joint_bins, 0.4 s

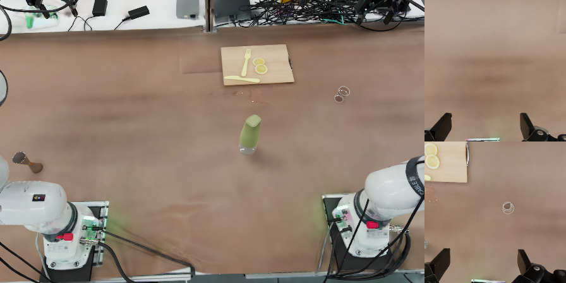R joints 4 -4 -5 -100 1 92 -3, 515 -527 411, -10 3 -99, 4 -100 -3, 85. L joints -1 14 -3 -74 -3 78 -5, 573 466 438, -17 -4 -98, 1 -100 4, 85. Camera -183 8 1036, 44 0 -90, -4 -100 -1

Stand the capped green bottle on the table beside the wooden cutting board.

148 102 150 85 132 149 132 255 128 128 128 128 128 128 128 255
